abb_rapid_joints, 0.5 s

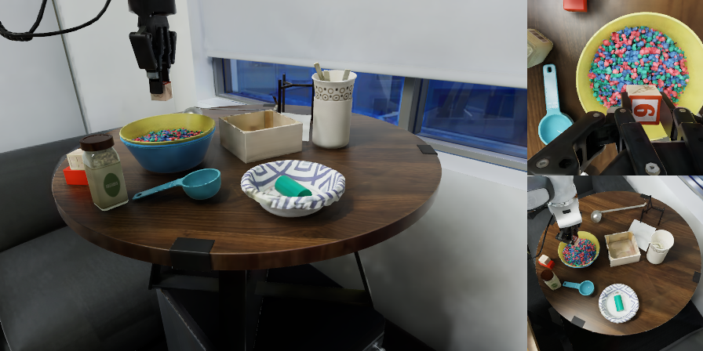R joints -6 -11 15 -131 5 118 59, 468 82 153, -5 2 -100, 80 60 -3, 29. Camera 152 -479 258, 65 64 -42, 69 -72 -3
MoveAbsJ [-6.3,-10.9,14.8,-130.6,4.6,118.2,58.6], vmax, fine, tool0;
g_MoveTo 29.2;

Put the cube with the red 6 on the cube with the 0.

MoveAbsJ [1.1,-34.2,19.7,-155.8,12.9,123.1,63.8], vmax, fine, tool0;
g_MoveTo 0.2;
